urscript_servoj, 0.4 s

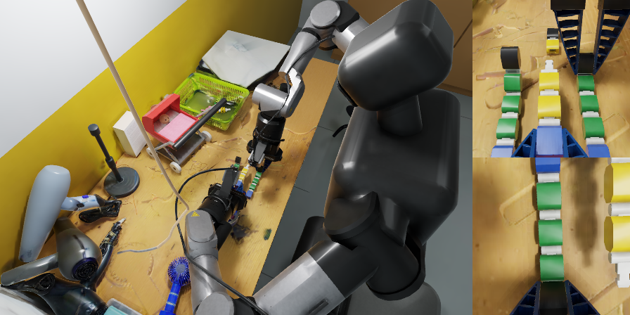R joints -97 -59 105 -118 94 -45 78, 299 -77 28, -1 24 -97, 100 5 0, 18. L joints -44 62 -63 -97 -39 -36 4, 335 33 52, 5 -90 -44, -100 -6 1, 18. Camera 118 469 866, 27 -53 -81, -89 -45 0
servoj([-1.6891, -1.0245, 1.8271, -2.0569, 1.6337, -0.7798, 1.3630]) # right
rq_move(210) # right
servoj([-0.7598, 1.0811, -1.0947, -1.6994, -0.6804, -0.6347, 0.0774]) # left
rq_move(209) # left

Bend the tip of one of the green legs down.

servoj([-1.6827, -0.9440, 1.7717, -2.0356, 1.6713, -0.9210, 1.4377]) # right
rq_move(255) # right
rq_move(255) # left
